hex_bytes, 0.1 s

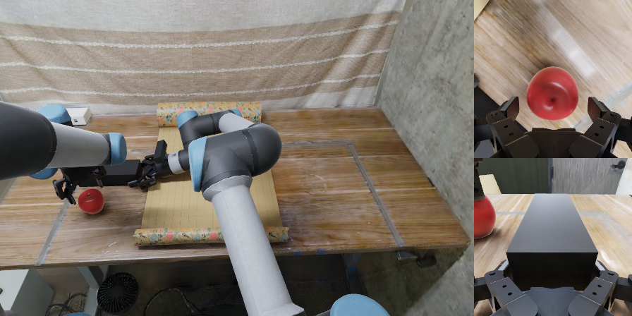R -370 803 807, -95 32 -4, -4 0 100, 85. L -463 739 665, 0 100 -1, -65 0 -76, 85. Camera 817, 0 67 75, 100 0 0

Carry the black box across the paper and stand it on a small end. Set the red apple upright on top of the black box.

8008008008008008000008017FF81F800800800000
